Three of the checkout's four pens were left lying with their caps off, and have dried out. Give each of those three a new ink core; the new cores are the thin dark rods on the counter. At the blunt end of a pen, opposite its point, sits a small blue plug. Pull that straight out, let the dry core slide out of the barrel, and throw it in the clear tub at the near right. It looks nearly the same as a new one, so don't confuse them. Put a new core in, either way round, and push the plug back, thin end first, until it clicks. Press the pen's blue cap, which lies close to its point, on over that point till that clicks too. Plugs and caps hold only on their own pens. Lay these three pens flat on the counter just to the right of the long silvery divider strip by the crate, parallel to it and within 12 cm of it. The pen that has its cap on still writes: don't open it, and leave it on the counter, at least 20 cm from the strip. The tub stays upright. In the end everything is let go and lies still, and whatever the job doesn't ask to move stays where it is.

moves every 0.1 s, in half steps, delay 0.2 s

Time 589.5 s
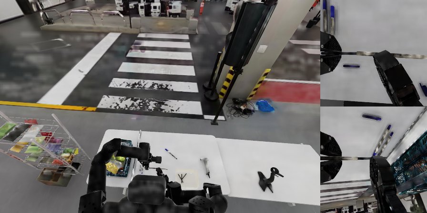C546 R497818361460544580504413550008e588742291 L474819364500600500492500400004e420701341

Le494506499
Le494506499
hold
hold
hold
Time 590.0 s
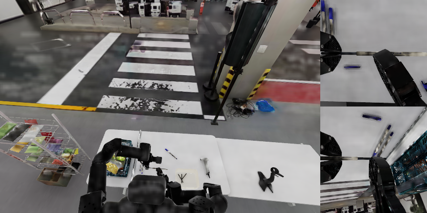C546 R497818361460544580504413550008e588742291 L474819364500600500491500400004e421701342

L510500500
L522500499
L530500497
L530500497
L518500499500500500515
L508500499500500500515e497514496
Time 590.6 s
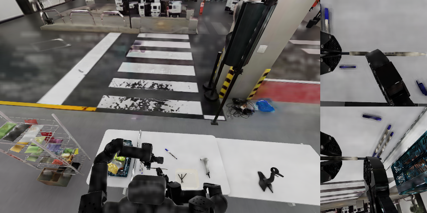C546 R497818361460544580504413550008e588742291 L479819364500600500491500400004e423702342

L502500500500500500512e491516497
L503502493498500498506
R526500496 L489496498
R550500494 L476492502
R562500494 L450488504500500500509
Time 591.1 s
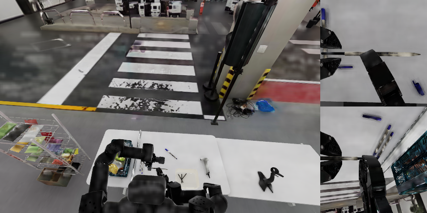C546 R499818361460544580504413550008e589741290 L480819364501600500490500400018e422703341

R556498497 L436486504500500500508
R536498498 L450490504500500502506
R514498500486514528494 L456504489
R498496498473530557494 L447514474e447512484
R507496505476530550494 L441518475500498502500e447516482
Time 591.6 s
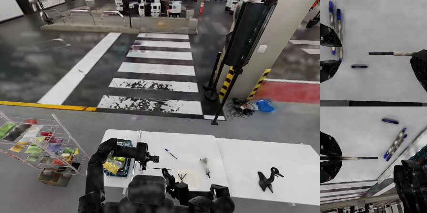C546 R510819360460545580509415552008e596737287 L469817364501600500491500400025e414701340

R505498505479528546494 L487534470
R505500503477528548494 L522546470
R505500503478524542494 L528550469
R507502503483520533494 L519542477
R504500501493510517494e499508480 L508522489
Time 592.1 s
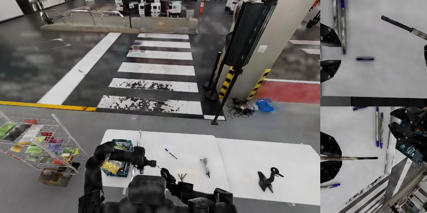C546 R509818360460544580557444560008e598738280 L464824358500600501491501400026e409706338

R504502499491512520494e499510478 L507520493
R500500500488516526494 L508522497
R500502500488514526494 L507524495
R500500500489510522494 L506520497
R502502500491510518494 L504518497
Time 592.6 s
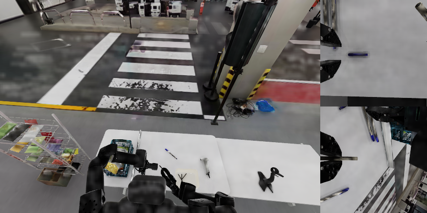C546 R510818360460544580576467556008e597740276 L467831355500600500491500400026e412711338

R500500500492510515494 L504516497
R500502500492508515494 L502516498
R500500500492508515494 L504516497
R502500500494508511494 L501512496
R498500500497504507494 L502506498
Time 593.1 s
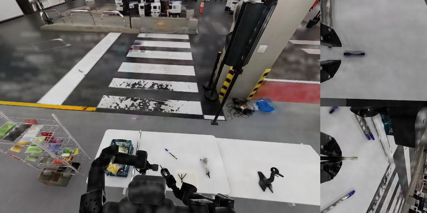C546 R510818360460544580584483551008e597741274 L467835355500600500491500400026e414714337

hold
hold
hold
hold
hold
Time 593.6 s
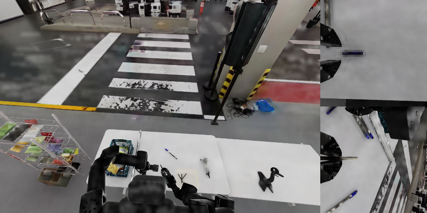C546 R510818360460544580585486550008e597741274 L468836355500600500491500400026e414715337

hold
hold
R500500500518480463494 L500508500500498500494
R500500500535460428494 L500516500500498500494
R498494502542454418494 L502524500500500500495
R498492502542454418494 L502528500
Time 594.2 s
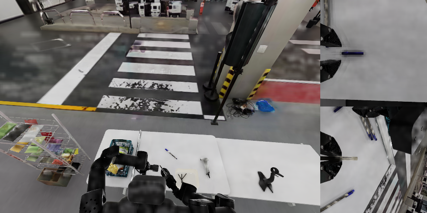C546 R510819360460544580576467556008e597740275 L468837355500600500492500400023e415716337

R498496498541454416494 L497526496
R496496499542454418494 L495522497
R467492499523472454494e479512524 L498516498
R445490501504492489494e471524511 L500510498
R432494503 L500506498500500500480
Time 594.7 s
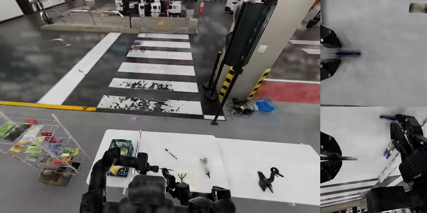C546 R510819361460544581507414550008e596738285 L468842355500600500492500400020e417719336

R434502504500498502494 L500504498500500500480
R462504504 L500502500500500500488
R492500503 L500500500500500500495
R504500501 L496470503500498500495
L495440505500496500495
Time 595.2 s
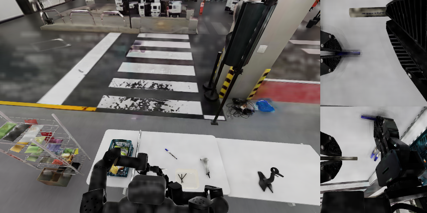C546 R497819361459544580504414550008e589743288 L468843355500600500492500400006e416719336

L498446512e472480502
L497448517502486498495e469490497
L491444509497474496495
L495444517501478496495
L501452520503476495495
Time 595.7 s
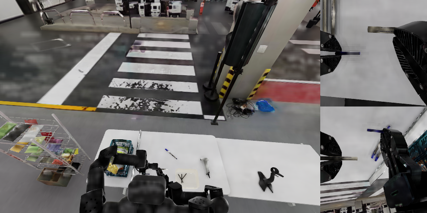C546 R497819361459544580504414550008e589743288 L465831356500600499503499400006e411716336

L503460516501474496495
L503468516499476496495
L510480511500484498495
L517488507500492500495
L521492503500496500495e518492509
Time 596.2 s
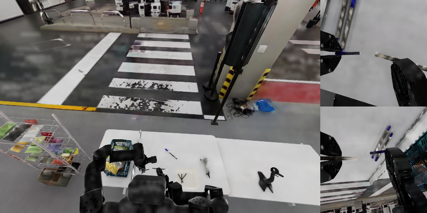C546 R497819361459544580504413550008e589743288 L466821360502600501522500402006e408714335

L517494503500496500495e514486510
L509494509502496500495
L511494506502496500495
L514494502500496500495
L510496500
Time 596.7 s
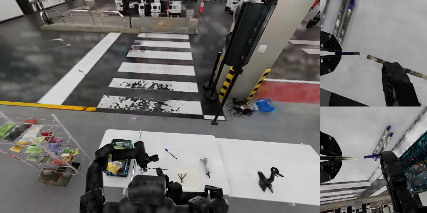C546 R497819361459544580504413550008e589743288 L470820360503600501525500403006e411714336

L504498501e503486506
Le501484506
L497498505
L496498503
hold
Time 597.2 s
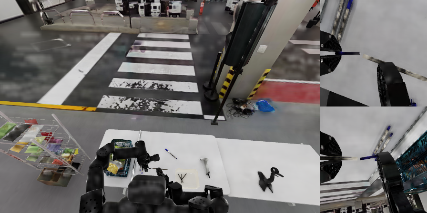C546 R497819361459544580504413550008e589743288 L471820360503600500526500404006e412713337

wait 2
L502500500
L506500499500502498495
L508500499
L508500499
L508500499
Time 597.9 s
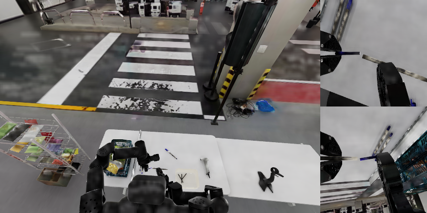C546 R497819361459544580504413550008e589743288 L472819360503600500526499403006e413712338

L510500498e513486508
L508500499e513484508
L503498504
L502498500
L504498497
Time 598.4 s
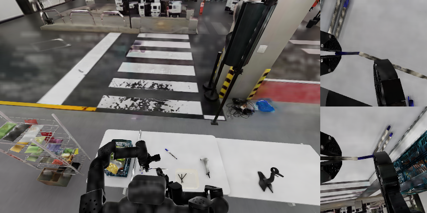C546 R497818361459544580504413550008e589743288 L473819360503600500526499403006e414711338

L506500497
L505500495
L506500501500514500495
L504500510500528500495
L504500512500534500495
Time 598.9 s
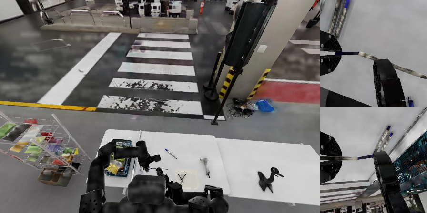C546 R497818361459544580504413550008e589743288 L474819360503600500522500403006e415709339

L504500512500532500495
L503500506500518500495
L503500506500518500495
L504500510500524500495
L501500508500520502495
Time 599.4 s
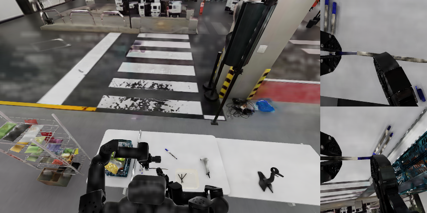C546 R497818361459544580504413550008e589743288 L475820363504600500499500400006e416704340

L499500504500508502495
hold
hold
hold
L510500500
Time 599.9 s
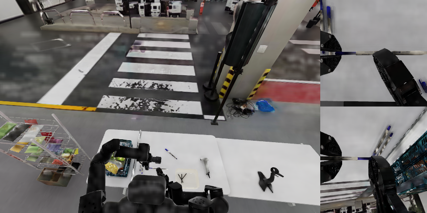C546 R497818361459544580504413550008e589743288 L475819364503600499491500400006e418702341

L522500499
L528500498
L526500498
R489496498500498502494 L530498497500502498495
R481492497501498504494 L536496494
R483494497 L526498496e506516497
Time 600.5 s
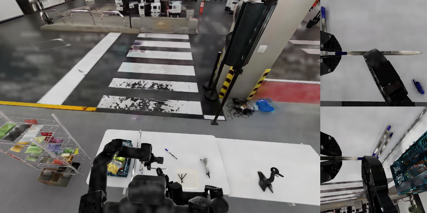C546 R497818361459544580504413550008e589743288 L480819363503600499490500400006e422703341

R475490496501496506494 L530496495501502494495e499518496
R464484491501496508494 L537494490500504490495
R467484493501496506494 L531492493499504492495
R470486493501496506494 L529494493499504494495
R470486493501496506494 L529494493499504494495
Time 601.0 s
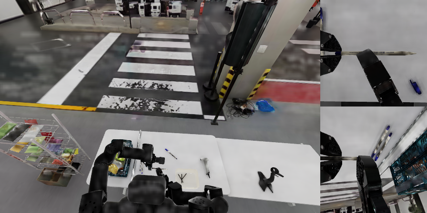C546 R497819361459544580504413550008e588744288 L481819363502600500490500400006e423705341

R473486494501496506494 L531494493499504494495
R473486494501496506494 L529494493499504494495
R479488495501496504494 L523494494499502494495
R485492496 L519496495
R489492498 L515496496499502496495
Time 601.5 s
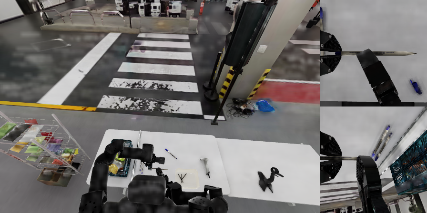C546 R497819361459544580504413550008e588744288 L481820363502600500490500400006e423705341

R494494499500498502494 L512498498
R500496500 L508498499502500498495e493512497
R502498500502500500494 L502500500e491514495
R502500500
hold
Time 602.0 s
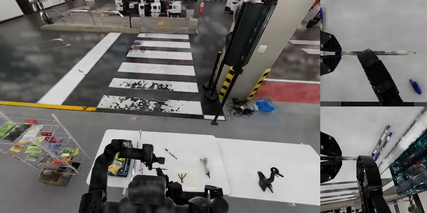C546 R497819361458544580504413550008e589743288 L482819363503600500490500400006e422706341

hold
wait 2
R500498500500500500514
R500498500500500500514
R502498498500500500511
R502500498500500500505
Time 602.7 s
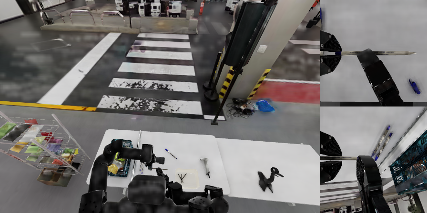C546 R497818361458543580504413549016e590743287 L482820363504600500490500400006e422707341

R525494480
R549486462498502498500
R540494469
R536496470491512497507
R546494460485524496507
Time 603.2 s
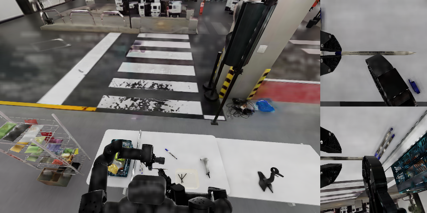C546 R503816356459544580504413550020e593741284 L482819363504600500490500400006e421707341

R542498459479530497505 L480496503
R528500469479530497500 L462492504e463500494
R519498479480530499500 L444486507e448492492
R515500479480530501500 L445480499
R514502484480532501500 L450478502
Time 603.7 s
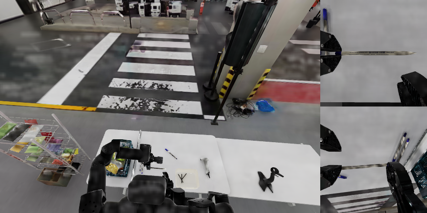C546 R512817348481559579514422561026e592744278 L475818364504600500490500400006e416706340

R514506484480532503500 L454478505
R512504486481532505500 L474488502
R514508486480532503500 L490496502
R510508488481532505500
R512512486483530511500
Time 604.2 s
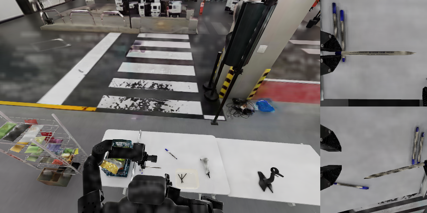C546 R516818344501571570534434567026e582753273 L467814364504600500490500400006e407702338

R513506494488520502500
R513506492486522500500e495490570
R519502503484528501500e484496563
R521502505479538505500e471506537
R520506501477542510500e464514514
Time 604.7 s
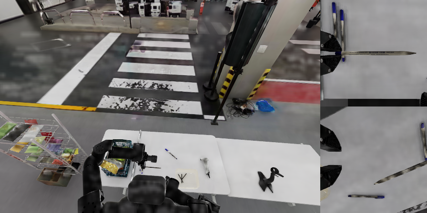C546 R517822340508579560548444567026e575756273 L467814364504600500490500400006e407702338

R520510501480542511500
R517518495483536511500
R512522488484532513500e493504495
R512522488484532515500e509496505
R521524495486532512500
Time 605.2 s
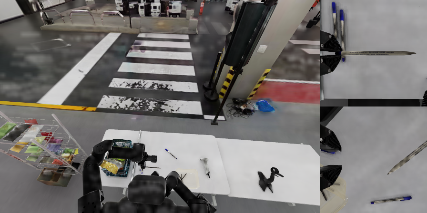C546 R519824338515590542574461555026e569759274 L467814364504600500490500400006e407702338

R517528491488532512500
R509520493491518507500e521490507
R505518493495506505500e531484515
R512518500500502500500
R510518496500504500500
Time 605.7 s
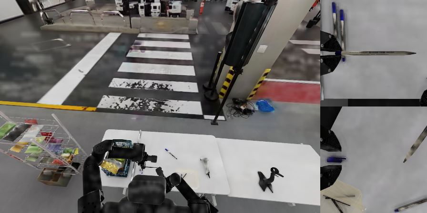C546 R522829337515594531587473542026e571758274 L467814364504600500490500400006e407702338

R507516495
R507516495498502500500e515492506
R507516495496502501500e515492508
R508514497
R506510497498502502500
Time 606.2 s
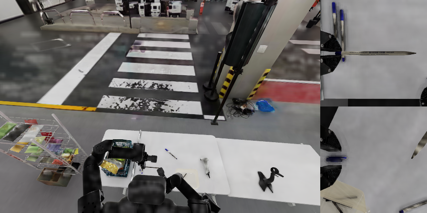C546 R523833336515594530588473540026e574757275 L467814364504600500490500400006e407702338

R504506499
R504502499
R502502500
hold
R506508499500502500500
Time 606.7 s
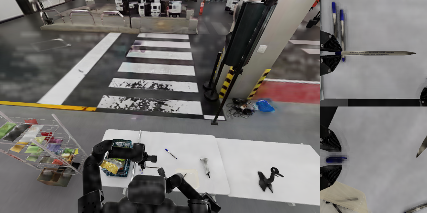C546 R524835336514595529588474539026e575756275 L467814364504600500490500400006e407702338

R508516499500504500500
R512526496
R511530494
R511528494
R509524494
R506518497
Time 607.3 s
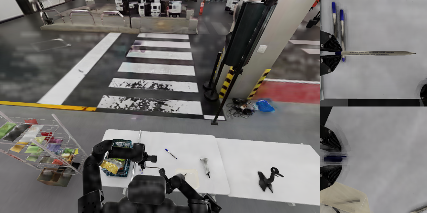C546 R526840336515594529589474537026e576756275 L467814364504600500490500400006e407702338

R504510497
R500506498500500500474
R502508498500500498474
R506506497500500498482
R504504497500500498490
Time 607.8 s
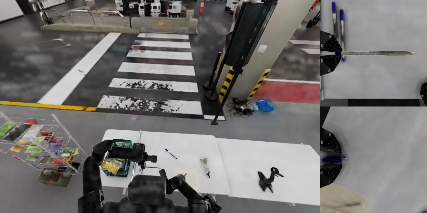C546 R526842336514594530589475537012e576756275 L467814364504600500490500400006e407702338

R502474500500500498490
R498444502498500498490
R493454507
R499454518504492497490
R505440521505486491490
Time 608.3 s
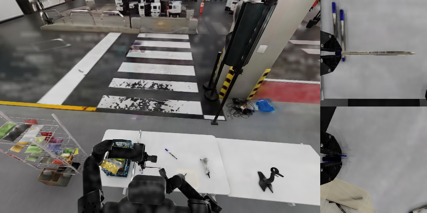C546 R526836336516595529589474537012e576755276 L467814364504600500490500400006e407702338

R502444526507488493490
R504460526509482491490
R508468523510472486490e523476541
R508472523512470484490e530470546 L528512498
R509478521513470482490 L556524495
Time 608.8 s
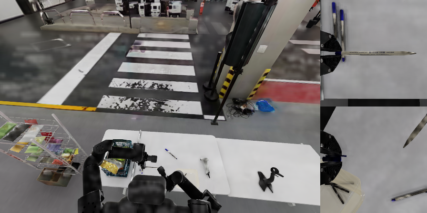C546 R528825340519592535581465547012e577754279 L467814364504600500490500400006e408702339

R504486512508480489490 L548520494
R502490510509480491490e520476527 L544516497
R506488515512474488490e525470532 L555516499
R506488511509480491490 L548512494
R504490510509480491490 L516506497
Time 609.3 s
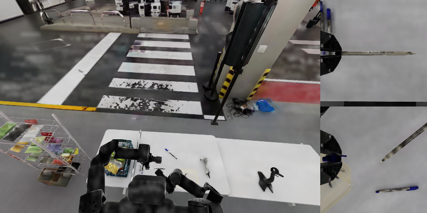C546 R530821345521584549563450559012e582748287 L480819363504600500490500401006e417706340

R504490515514474488490 L496502503
R506490513516470487490e525470520
R506492511516468487490e528464524
R506492515516468487490
R504494512517468489490 Le499512496
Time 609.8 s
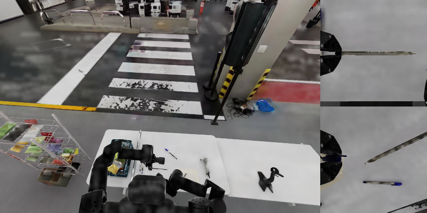C546 R532819349518576562546438563012e587743290 L482819363504600500490500401006e421708340

R504494514519470491490 Le497514496
R504498510519470491490
R502500510517468491490
R503502508517468491490
R502502514519470493490
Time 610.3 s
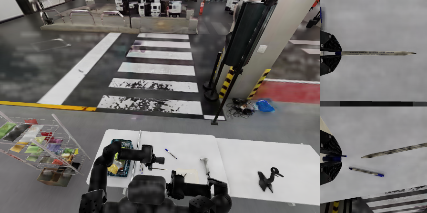C546 R533817354503562579520423560012e594735294 L482819363504600500490500400006e420710340

R502508512519470495490
R500510510512482496490
R498512502503492495490
R487504508502494500490
R487506506502496500490
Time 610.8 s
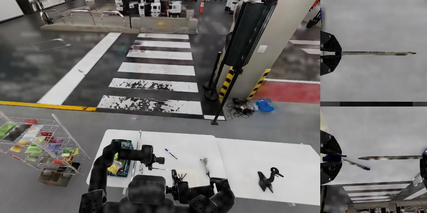C546 R532818357489551585507415552012e597730296 L482819363504600500490500400006e420710340

R489506508504496499490
R487506506
R494506503
hold
hold
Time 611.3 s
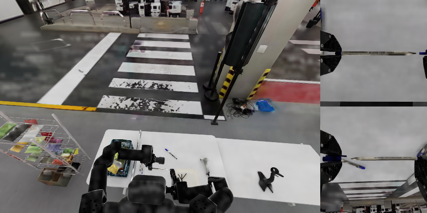C546 R529819359486549586505413550012e595731297 L482819363504600500490500400006e420710340

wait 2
R497500496
R493498495500502498490
R485496496
R475496498
R478498499
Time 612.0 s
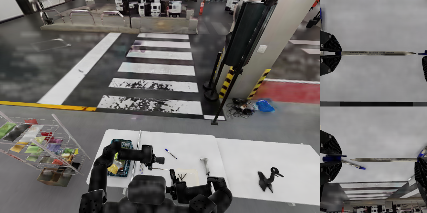C546 R528819358487549586504414550012e594732298 L482819363504600500490500400006e420710340

R480500501
R488500502
R490498502
R490500502
R488500502
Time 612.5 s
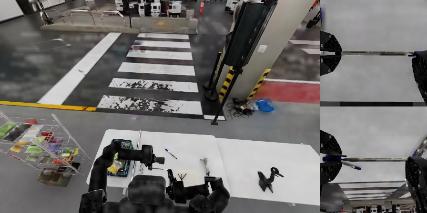C546 R523819358487549586505414550012e591734299 L482819363504600500490500400006e420710340

R488500502
R486498502
R490498502
hold
hold
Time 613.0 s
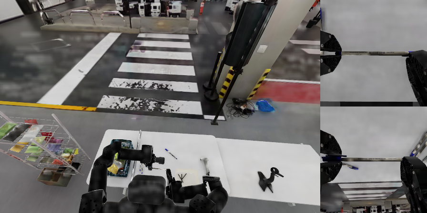C546 R520819359487549586505414550012e589736300 L482819363504600500490500400006e420710340

hold
R482498501500500502490 L508498499
R468496501 L515496496500502498495
R472496500501498504490 L515498496
R469492499501496506490 L523496494
R469490497501496506490 L529494493499504494495
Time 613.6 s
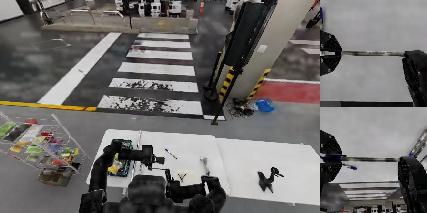C546 R518819359487549586505413550012e587737300 L482819363503600500490500400006e421710340

R471490498501496506490 L529494493499504494495
R473490498501496506490 L530494495499504494495
R473490498501498506490 L530494495499504494495
R473490498501498506490 L530494495499504494495
R482492501 L522494497499504494495
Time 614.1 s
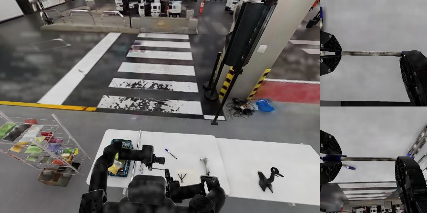C546 R517819359487549586505414550012e586737300 L481820363502600499491500400006e421710340

R490494502501498504490 L518496499501502496495
R494496501 L514496500
R498498500502500502490 L508498499
R502498500502500500490 L502498502500500498495
R502500500 L502500502
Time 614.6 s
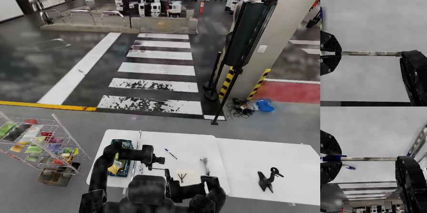C546 R517819359487549586505414550012e587737300 L482820363503600500491500400006e421710340

R504500501 L498500502e497510496
R506500501500500498490 L496500503e497510496
R504502499
R504502499
R502500500
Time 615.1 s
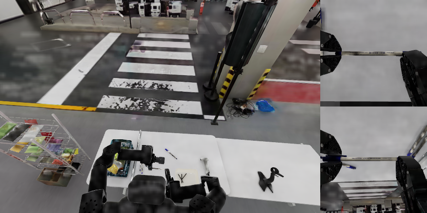C546 R518819359487548587505413549012e587737300 L482819363504600499490500400006e420711339

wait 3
R502500500500500500514
R502500500500500500510
R504500499500500500507
R498498498
R505488481 L504500497
